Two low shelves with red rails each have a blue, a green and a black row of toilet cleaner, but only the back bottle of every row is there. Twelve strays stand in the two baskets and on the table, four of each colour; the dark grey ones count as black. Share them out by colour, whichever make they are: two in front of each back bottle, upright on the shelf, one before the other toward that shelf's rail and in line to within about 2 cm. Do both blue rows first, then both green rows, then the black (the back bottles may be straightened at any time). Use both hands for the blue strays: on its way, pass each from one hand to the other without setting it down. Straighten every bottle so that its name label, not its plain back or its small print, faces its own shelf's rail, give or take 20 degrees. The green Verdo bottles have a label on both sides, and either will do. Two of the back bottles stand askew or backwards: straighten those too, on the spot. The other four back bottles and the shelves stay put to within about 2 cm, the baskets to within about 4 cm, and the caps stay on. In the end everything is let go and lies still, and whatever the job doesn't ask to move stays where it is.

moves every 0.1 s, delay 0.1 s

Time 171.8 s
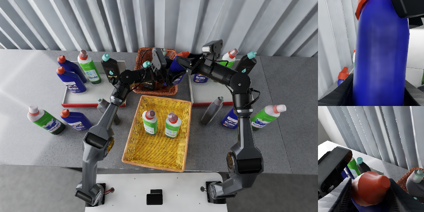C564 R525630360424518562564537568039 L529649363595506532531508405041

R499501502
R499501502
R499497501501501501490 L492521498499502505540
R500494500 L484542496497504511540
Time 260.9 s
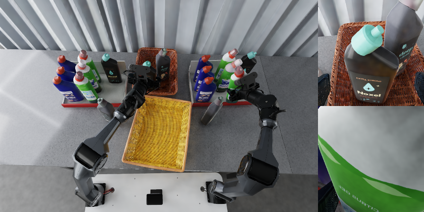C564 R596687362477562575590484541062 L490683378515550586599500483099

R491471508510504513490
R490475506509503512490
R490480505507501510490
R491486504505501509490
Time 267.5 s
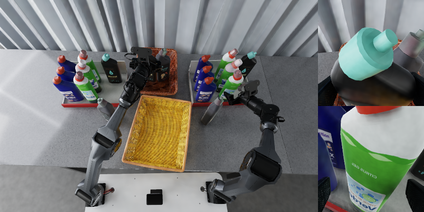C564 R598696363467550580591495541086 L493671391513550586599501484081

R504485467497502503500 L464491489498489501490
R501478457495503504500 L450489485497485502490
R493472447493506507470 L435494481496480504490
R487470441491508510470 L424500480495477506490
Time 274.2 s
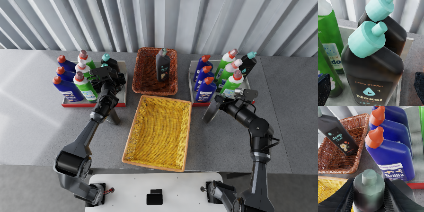C564 R569669338467549581589544510031 L443685378477552582597501526098

R501494499
R501496499
R500497500
R500498501
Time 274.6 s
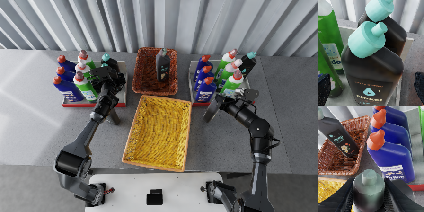C564 R569668338467548581589544510031 L443685378477552582597501526098

hold
hold
hold
hold
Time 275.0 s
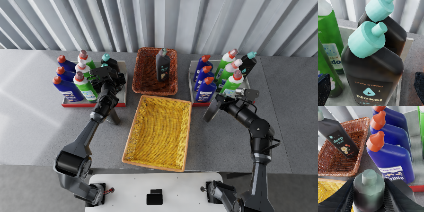C564 R570667338468548582589544510031 L443685378477552582597501526098

hold
R512496504500504500490 L502497491
R524492507500509500490 L504495482499500500500
R544486512499516499490 L506484481501500502460
R563485515498522497490 L506473484503501504460
R577484518498526495490 L505461482505500505471
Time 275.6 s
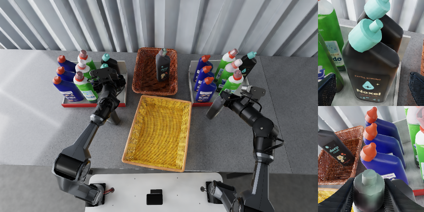C564 R576663340475546585590544502031 L444683374477552582597502526076

R584484519498528494490 L504451479507500507490
R586481521500528492490 L501453464507497503500
R587477523502528490490 L498461451506494500500
R581474528505526490490 L495472439504491494500
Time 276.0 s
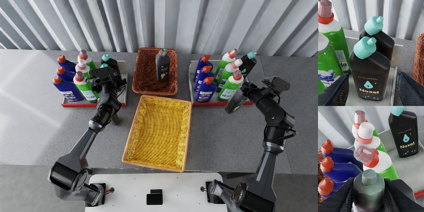C564 R600658347501549587588540476031 L447669366475546585596503526057

R574471531507524490490 L493483433503490490500
R557477535508519493490 L493492434503489485500
R543483538508515496490 L494497437503490481500
R528492536506510498490 L495504449503491481500
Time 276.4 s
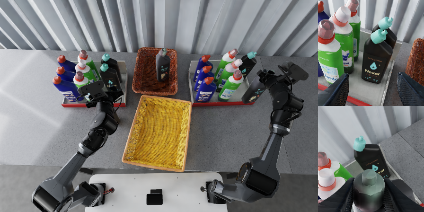C564 R620655359522547585582539458031 L446660344474546585593487536057

R517496534505507500490 L496510460502492482500
R510499526504505499490 L498516480501495488500
R507498519503503499490 L498520495500497494500
R507489508503503495490 L500518504
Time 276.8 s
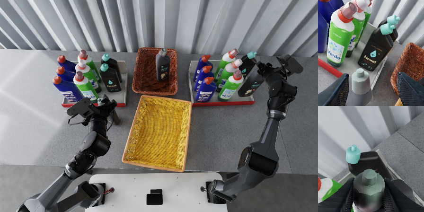C564 R624663372522551583575545452031 L444659330477547585584465542057

R508480499504503493490 L502514507499500503500
R508474493505503492490 L503511508499500504500
R508472491505503491490 L502510508499500504500
R508473491505503491490 L502510508499500504500
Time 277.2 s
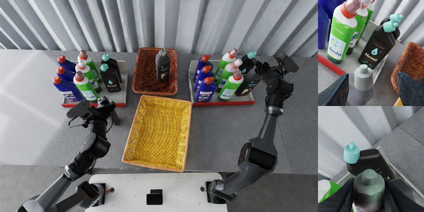C564 R624666375521552583574547452031 L444661329478548585583463542057

R508473491505503491490 L502510508499500504500
R507475491505502492490 L502508507499500504500
R505478493505501493490 L501506506499500504500
R504484496504501495490 L500503504
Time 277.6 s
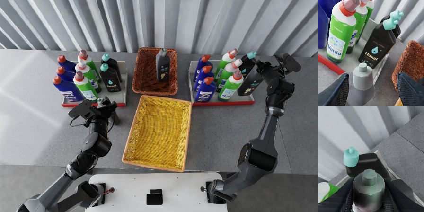C564 R625661373525549584576544452031 L445663331477548585584465542057

R502494499502500497490 L499501502
R502501501
R501504501
R500505501
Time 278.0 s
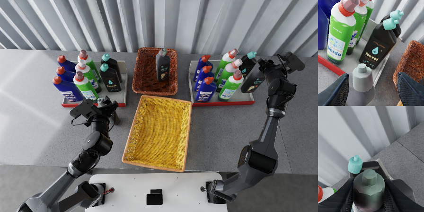C564 R625658373526546585577543453031 L445663331477548585584466542057

R500504501
R500504501
R501502501
hold
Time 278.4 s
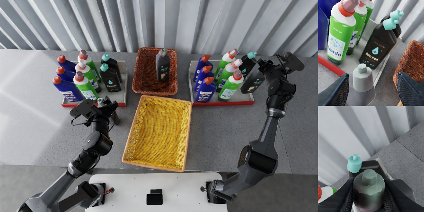C564 R625659373526546585577542453031 L445663331477548585584466542057

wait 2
R500502508
R499504516500501502490
R497506525
R496508529500501503490
R495509527
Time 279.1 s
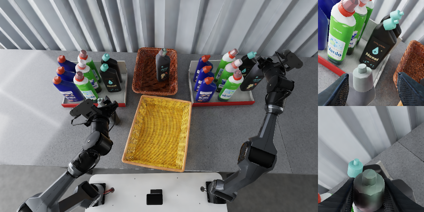C564 R626661380527546585576544452031 L445663331477548585584466542057

R496510523500501501490
R497513514
R498514507
R499510502
